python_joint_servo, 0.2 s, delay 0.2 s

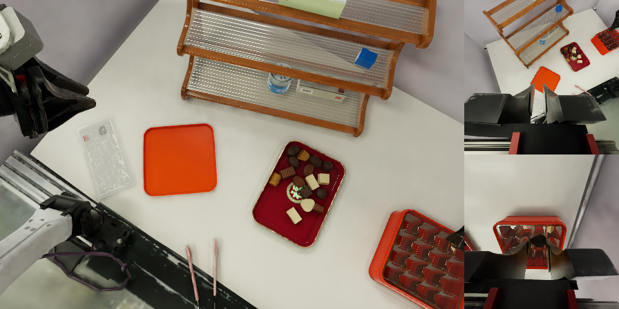R joints -17 116 95 -50 -8 -21, 414 -432 93, 35 3 -94, 5 -100 -1, 32. L joints 15 54 88 -71 36 24, 207 283 372, 80 -36 -48, -40 -92 1, 20. Camera 150 -1 762, 24 14 -96, 53 -85 1
right.servo_j([-0.297, 2.020, 1.650, -0.870, -0.131, -0.359])
right.gripper.move(0.032)
left.servo_j([0.265, 0.941, 1.535, -1.245, 0.632, 0.418])
left.gripper.move(0.020)

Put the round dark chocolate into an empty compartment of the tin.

right.servo_j([-0.295, 2.023, 1.608, -0.793, -0.133, -0.346])
right.gripper.move(0.026)
